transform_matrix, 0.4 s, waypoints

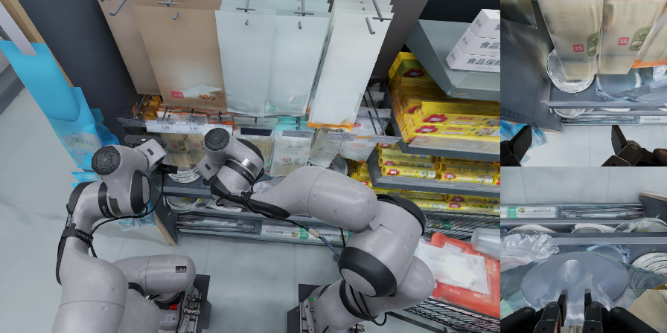R 405 133 326, 30 0 -95, 0 100 0, 22. L 349 367 394, 50 0 -87, 0 -100 0, 89. Camera -135 24 1196, 55 2 -83, 8 -100 3
right matrix: -0.953 0.001 0.303 0.405 0.002 1.000 0.002 0.133 -0.303 0.003 -0.953 0.326; gripper: 0.022
left matrix: 0.869 -0.002 0.495 0.349 -0.001 -1.000 -0.001 0.367 0.495 0.000 -0.869 0.394; gripper: 0.089

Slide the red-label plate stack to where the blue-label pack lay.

right matrix: -0.952 0.001 0.307 0.406 0.003 1.000 0.004 0.133 -0.307 0.005 -0.952 0.330; gripper: 0.000
